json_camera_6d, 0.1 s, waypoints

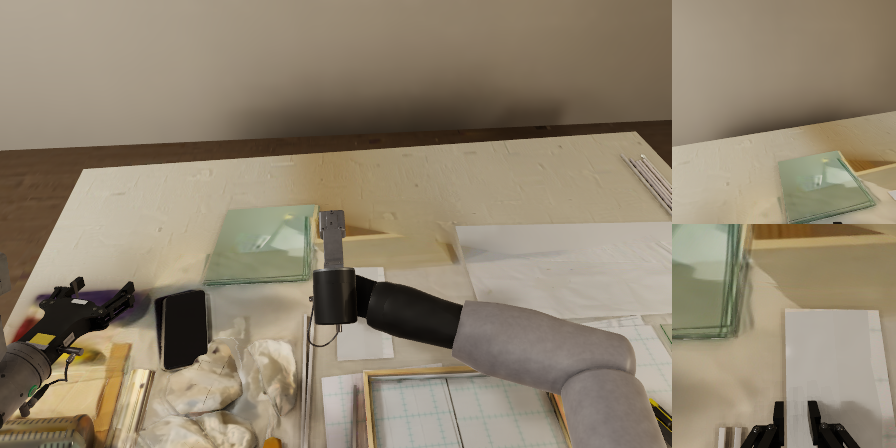R 6 140 933, 3 18 98, 100 -3 -2, 18. L -327 90 685, 18 -47 86, 98 11 -15, 70. Camera 780, -3 -73 -68
{"right": {"position": [0.006, 0.140, 0.933], "rotation": [-0.028, -0.983, 0.181, 0.999, -0.032, -0.021], "gripper": 0.018}, "left": {"position": [-0.327, 0.090, 0.685], "rotation": [0.019, -0.877, -0.480, 0.983, 0.106, -0.153], "gripper": 0.070}}

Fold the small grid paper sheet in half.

{"right": {"position": [0.024, 0.105, 0.866], "rotation": [-0.029, -0.999, 0.027, 1.000, -0.030, -0.009], "gripper": 0.040}, "left": {"position": [-0.327, 0.090, 0.685], "rotation": [0.019, -0.877, -0.480, 0.983, 0.106, -0.153], "gripper": 0.070}}
